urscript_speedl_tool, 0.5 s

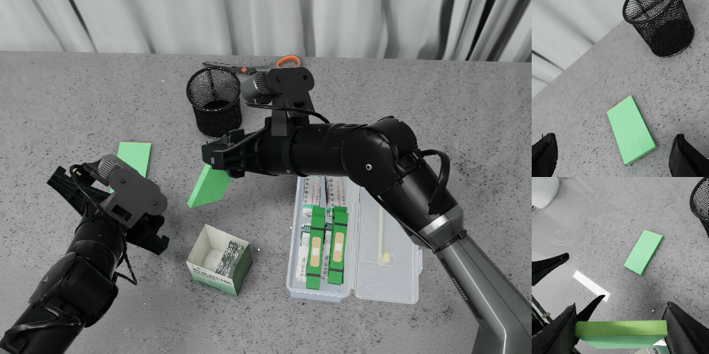R -61 619 354, -74 56 37, 67 56 48, 55. L -212 693 344, 3 50 86, 74 57 -36, 74. Camera 859, -2 89 45, 100 2 0

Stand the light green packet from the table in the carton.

speedl(in_tool([-0.060, -0.055, -0.022, -0.04, -0.04, -0.72]), a=5) # right
rq_move(127) # right
speedl(in_tool([-0.060, -0.015, 0.077, -0.11, -0.35, -0.62]), a=5) # left
rq_move(65) # left
